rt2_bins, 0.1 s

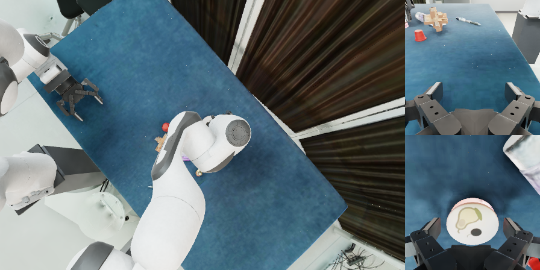R 603 -16 26, -2 24 -97, -100 -6 1, 85. L 294 300 29, 5 -90 -43, -100 -6 0, 85. Camera 495 -93 1048, 6 7 -100, 78 -62 0

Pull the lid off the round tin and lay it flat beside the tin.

0 128 128 128 128 128 128 12 128 128 128 128 128 128 0
